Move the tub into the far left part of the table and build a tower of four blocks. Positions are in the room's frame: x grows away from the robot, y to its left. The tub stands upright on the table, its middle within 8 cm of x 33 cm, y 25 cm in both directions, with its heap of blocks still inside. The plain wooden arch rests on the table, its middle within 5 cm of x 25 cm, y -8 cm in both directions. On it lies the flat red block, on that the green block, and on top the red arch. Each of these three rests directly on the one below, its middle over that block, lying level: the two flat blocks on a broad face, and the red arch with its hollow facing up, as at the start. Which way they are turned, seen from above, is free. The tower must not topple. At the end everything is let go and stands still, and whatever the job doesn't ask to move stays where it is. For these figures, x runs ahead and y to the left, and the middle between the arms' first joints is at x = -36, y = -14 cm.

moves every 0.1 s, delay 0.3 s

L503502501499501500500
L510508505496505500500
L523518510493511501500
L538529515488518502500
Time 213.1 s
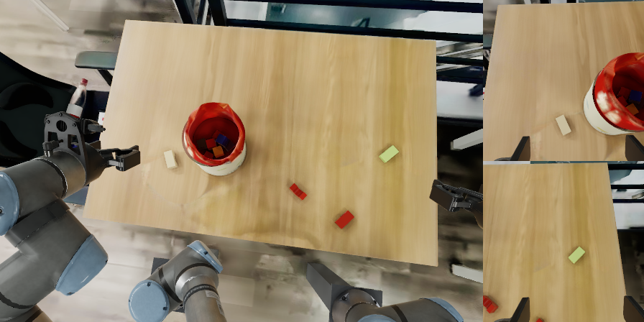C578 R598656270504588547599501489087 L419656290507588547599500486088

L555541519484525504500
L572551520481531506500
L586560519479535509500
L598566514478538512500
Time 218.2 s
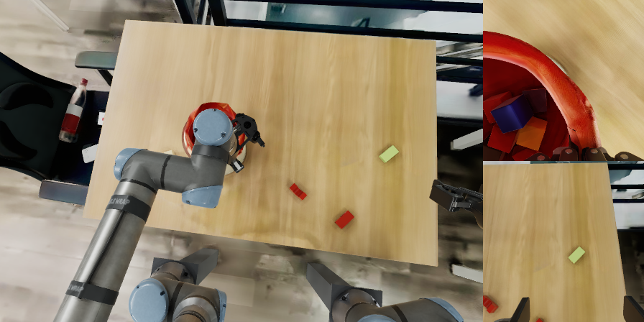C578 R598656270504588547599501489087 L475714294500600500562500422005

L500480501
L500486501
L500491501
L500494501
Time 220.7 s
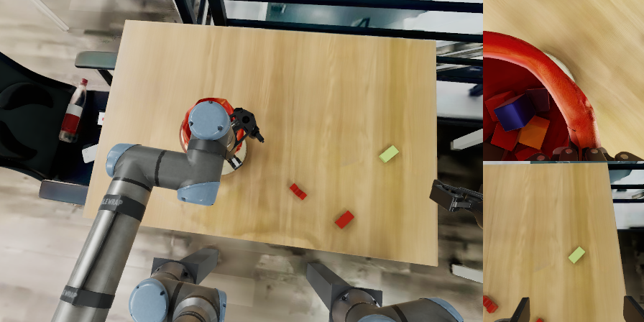C578 R598656270504588547599501489087 L474707298500600500562500422005

L429498619
L445501586
L430505596
L420510597
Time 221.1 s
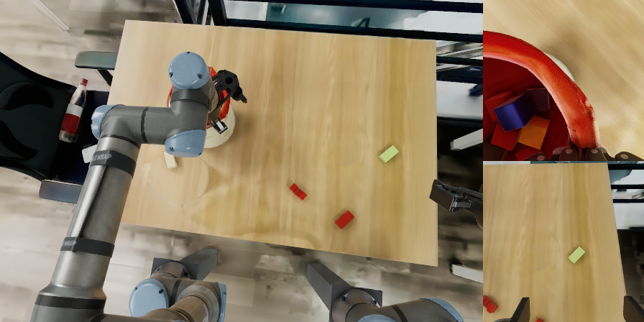C578 R598656270504588547599501489087 L461705326500600500562500422005

L434509578
L432512572
L445511555
L460508538
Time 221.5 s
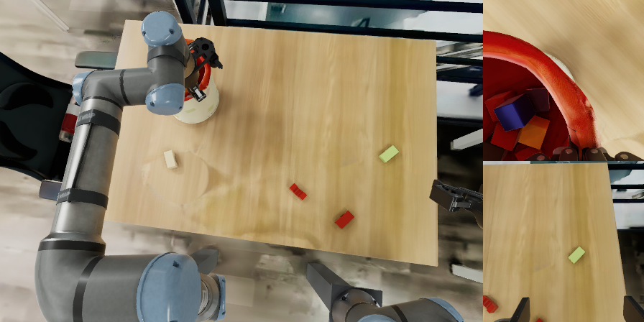C578 R598656270504588547599501489087 L446706345500600500562500422005

L474505524
L486502513
L493501507
L498500503
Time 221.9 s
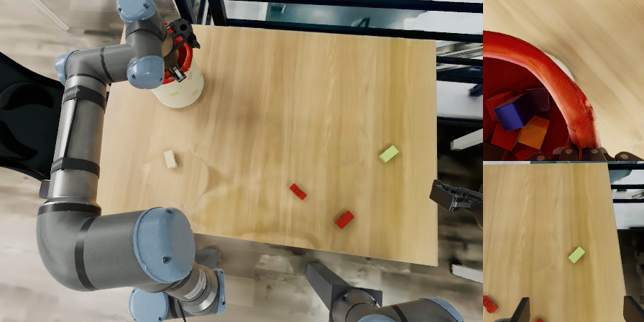C578 R598656270504588547599501489087 L432709360500600500562500422005

hold
L503499499
L503499498
L503499498
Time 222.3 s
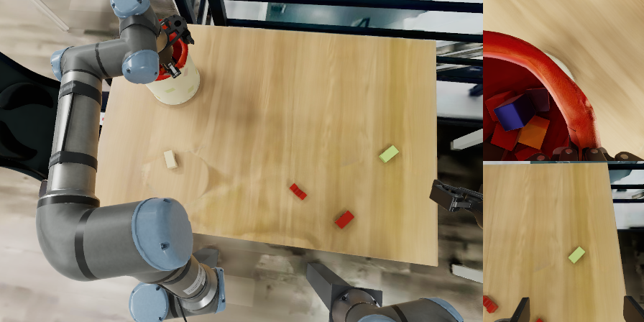C578 R598656270504588547599501489087 L429709362500600500562500422005

L503499498
L503499498
L503499498
L502499498
L501499498
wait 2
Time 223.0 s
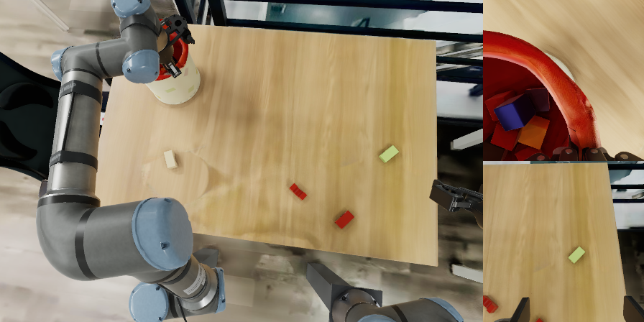C578 R598656270504588547599501489087 L430709362500600500562500422005

hold
hold
hold
L499506501
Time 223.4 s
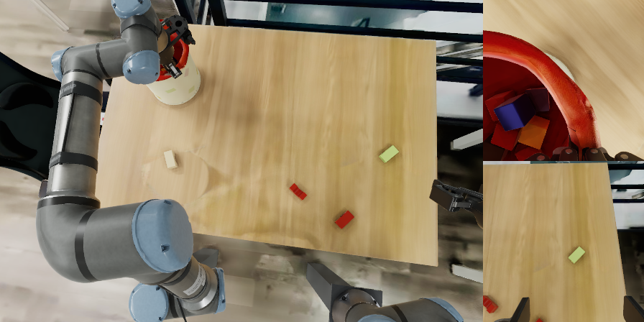C578 R598656270504588547599501489087 L430709362500600500562500422005

L499512501
L499516501
L499519500
L500516500500500500540
L500512500500500500540
L500508500500500500540
L500505500499500500540
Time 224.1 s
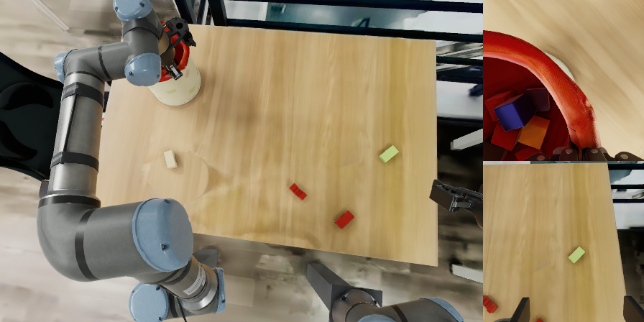C578 R598656270504588547599501489087 L430712362500600500562500422005

L500504500499500500540
L500503500499500500529
L500496500499500500520
L500489500500500500519
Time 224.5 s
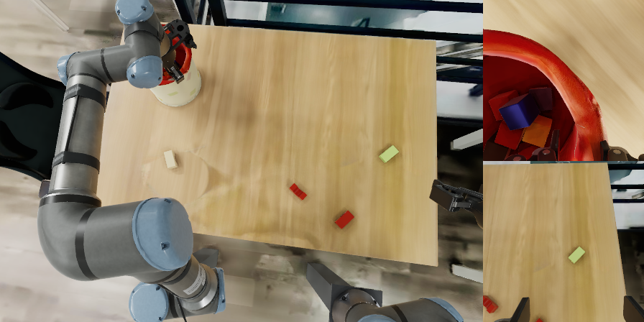C578 R598656270504588547599501489087 L430713362500600500562500422040

L500482501500500500506
L500478501
L500474501
L500476500
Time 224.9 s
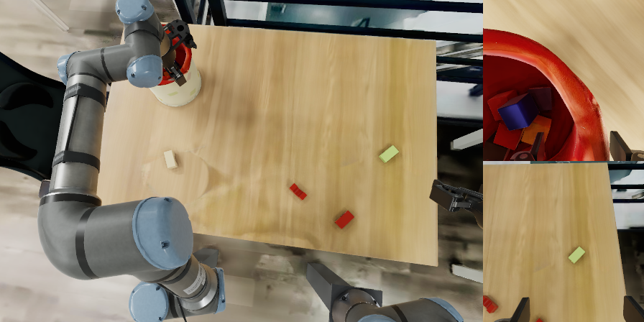C578 R598656270504588547599501489087 L430713362500600500562500422065

L500475500
L500475500
L500474500
L500474500
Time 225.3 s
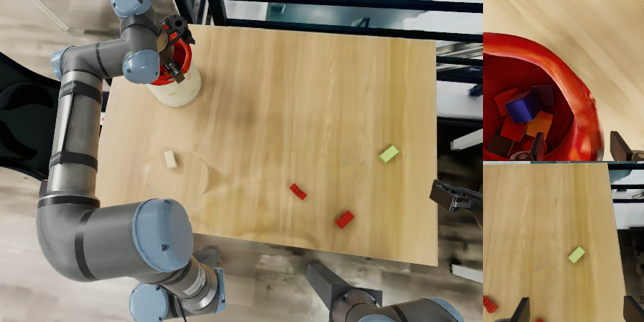C578 R598656270504588547599501489087 L430708362500600500562500422065

L500473500
L500476500
L500476498
L501476495
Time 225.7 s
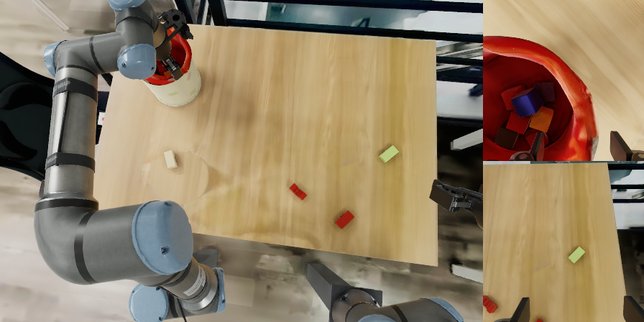C578 R598656270504588547599501489087 L430702362500600500562500422065

L502476493
L502476491
L502476490
L502475489
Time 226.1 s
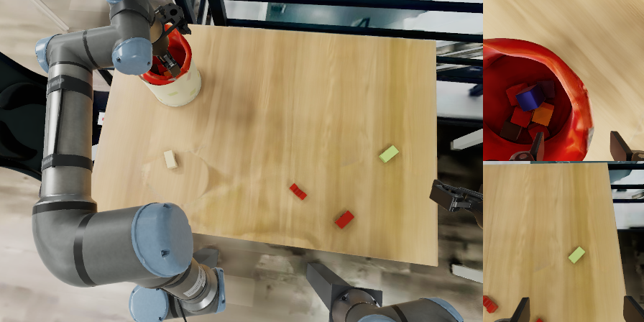C578 R598656270504588547599501489087 L430696361500600500562500422065

L502477490
L503479488
L504480486
L504481484
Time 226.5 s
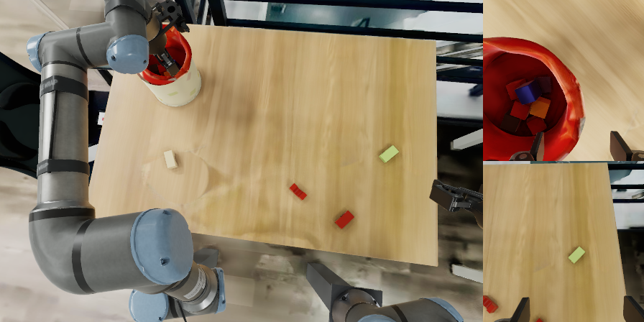C578 R598656270504588547599501489087 L430692359500600500562500422065

L505481483
L505484483
L505484483
L505484482
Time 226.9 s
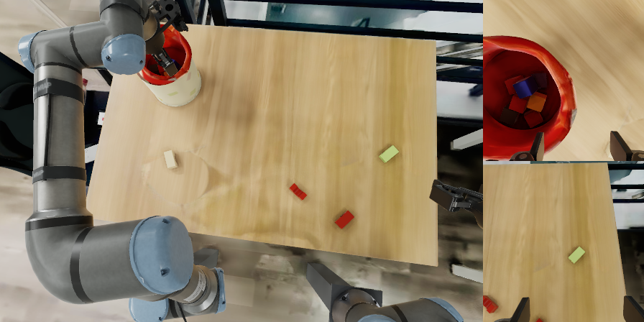C578 R598656270504588547599501489087 L431687356500600500562500422065

L505484482
L505483481
L504484482
L503488487
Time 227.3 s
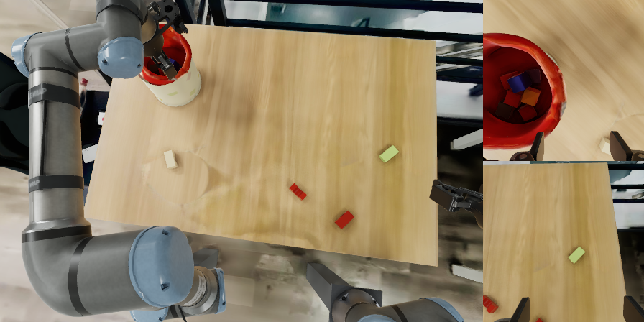C578 R598656270504588547599501489087 L432683352500600500562500422065

L502492491
L502496495
L501498497
L501499498
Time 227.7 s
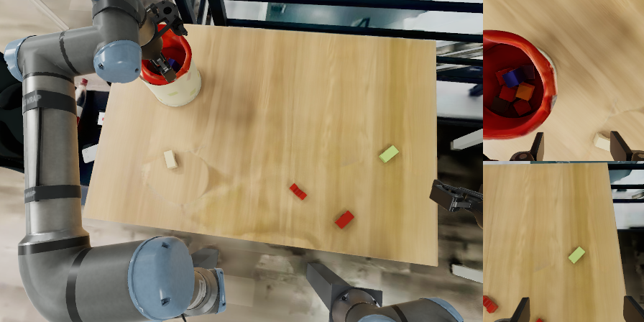C578 R598656270504588547599501489087 L433680349500600500562500422065

L501499498
L501499499
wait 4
L498503499500498500500
L494512496500493500500
L487527492500486500500
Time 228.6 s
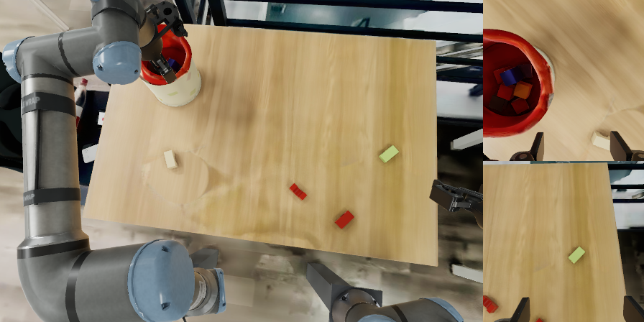C578 R598656270504588547599501489087 L433679347500600500562500422065

L479545485500477500500
L473563476500468500500
L468579465500460500500
L466591453500453500500
L466599442500448500500
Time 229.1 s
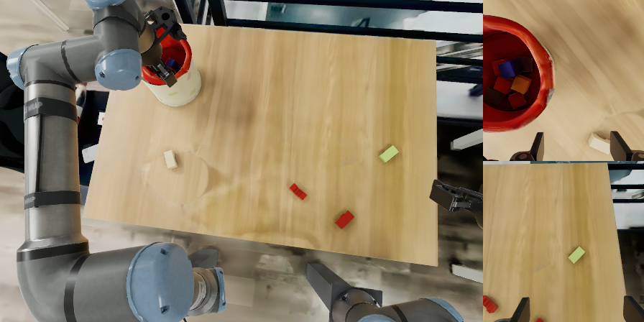C578 R598656270504588547599501489087 L430686345500600500572500431065

L468603431500446500500
L477580444500458500500
L480578438500458500500
L485575435500459500500
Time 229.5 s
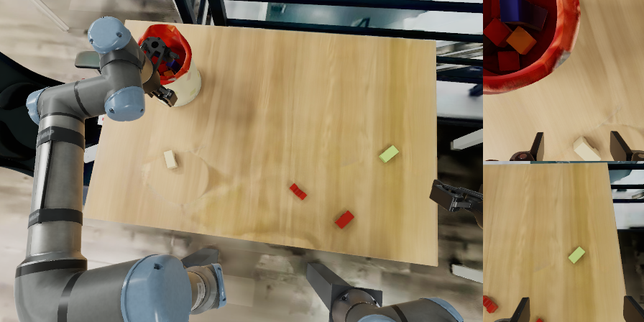C578 R598656270504588547599501489087 L423705336500600500591500458065

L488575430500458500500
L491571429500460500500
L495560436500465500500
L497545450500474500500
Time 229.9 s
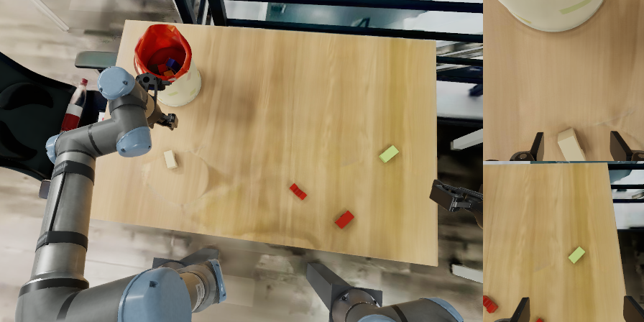C578 R598656270504588547599501489087 L418727319500600500600500498065

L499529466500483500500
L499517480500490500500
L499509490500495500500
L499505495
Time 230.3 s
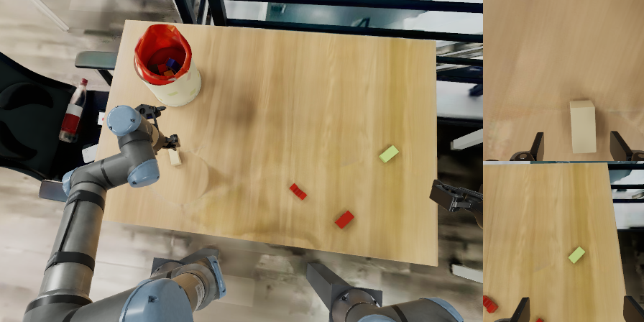C578 R598656270504588547599501489087 L417741304500600500597500525065

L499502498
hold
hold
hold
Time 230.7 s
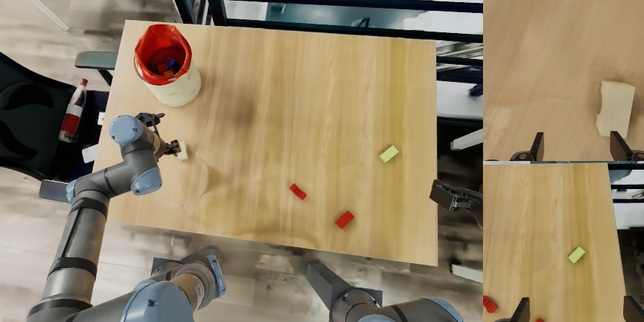C578 R598656270504588547599501489087 L417743302500600500596500529065

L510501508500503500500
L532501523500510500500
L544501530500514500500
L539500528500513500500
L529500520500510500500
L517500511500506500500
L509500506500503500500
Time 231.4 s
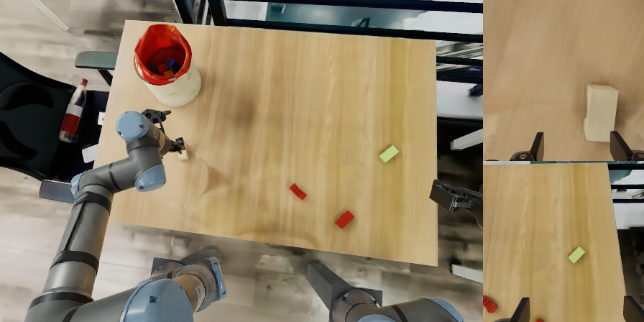C578 R598656270504588547599501489087 L423743307500600500598500522065

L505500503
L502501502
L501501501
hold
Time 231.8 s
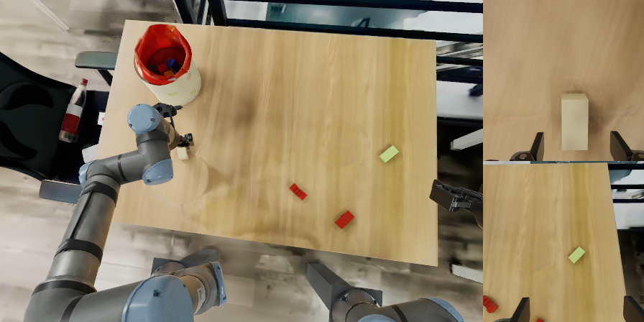C578 R598656270504588547599501489087 L427743310500600500598500518065

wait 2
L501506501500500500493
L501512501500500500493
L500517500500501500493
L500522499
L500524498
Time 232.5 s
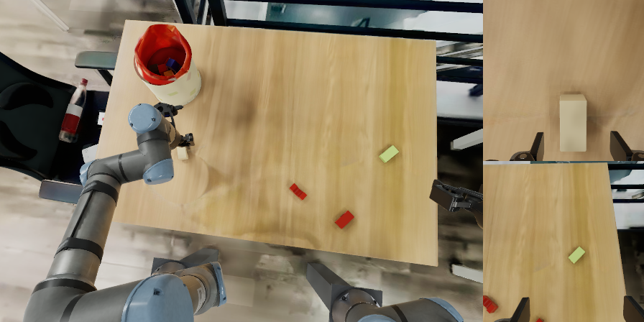C578 R598656270504588547599501489087 L428743310500600500598500517065

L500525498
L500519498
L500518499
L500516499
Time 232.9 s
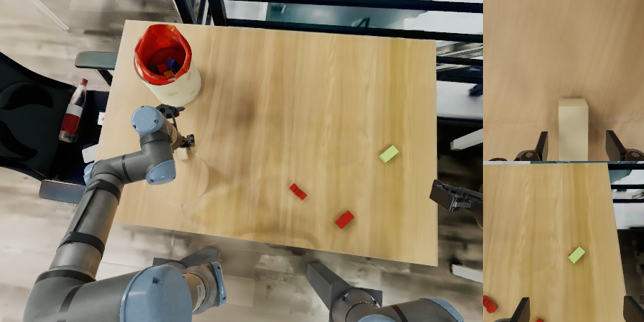C578 R598656270504588547599501489087 L428748310500600500599500517058

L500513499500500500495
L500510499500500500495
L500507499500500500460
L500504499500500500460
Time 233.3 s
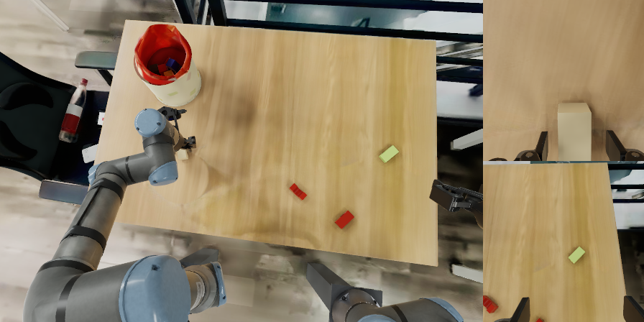C578 R598656270504588547599501489087 L428753310500600500599500517058

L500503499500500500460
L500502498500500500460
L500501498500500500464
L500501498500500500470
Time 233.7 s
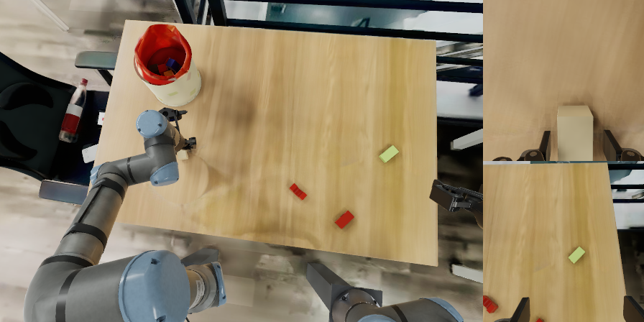C578 R598656270504588547599501489087 L428754310500600500599500517037

L500495498499500500470
L500489498499500500470
L500483498
L500478500
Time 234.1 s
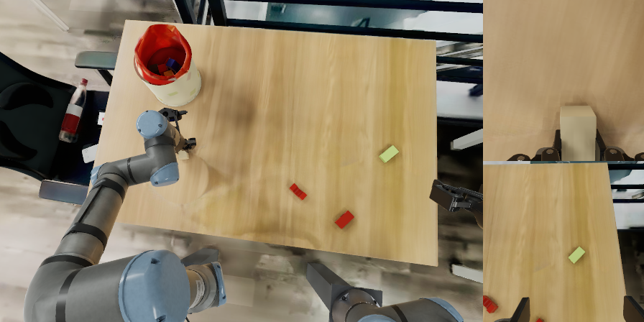C578 R598656270504588547599501489087 L428754310500600501599500517031

L500475500
L500474500
L500474500
L500476500
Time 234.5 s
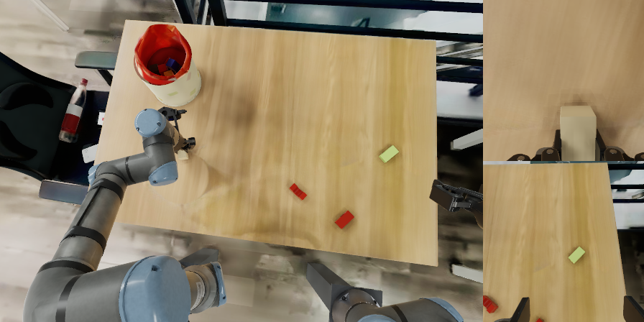C578 R598656270504588547599501489087 L428750310500600500599500517031

L500482500
L500488500
L500493500
L500496500
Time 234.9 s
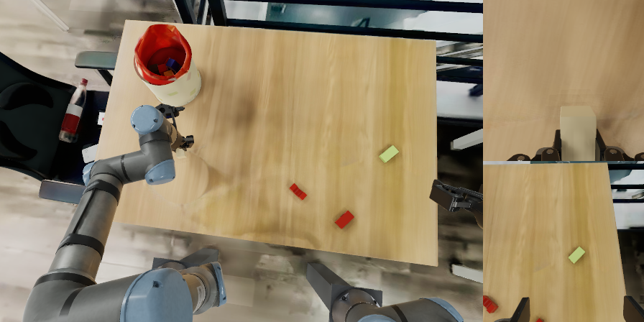C578 R598656270504588547599501489087 L428745310500600500599500516031

L500498500
hold
hold
hold
